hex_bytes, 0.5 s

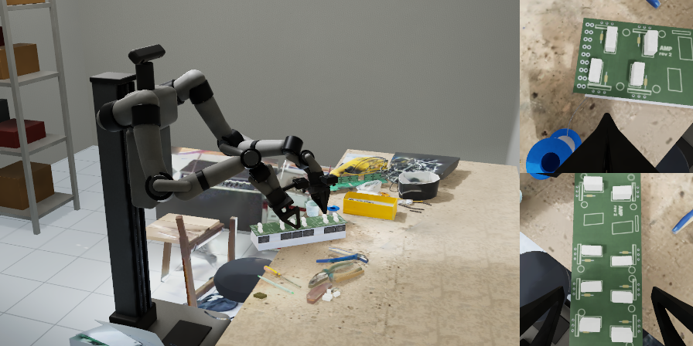R 103 761 1647, 50 85 16, 31 0 -95, 88. L 220 778 1756, 22 83 -51, -92 0 -40, 0. Camera 833, 0 34 94, 100 0 0

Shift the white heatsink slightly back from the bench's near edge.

7B07E38E280280580000F7D08228C9800800800FFF
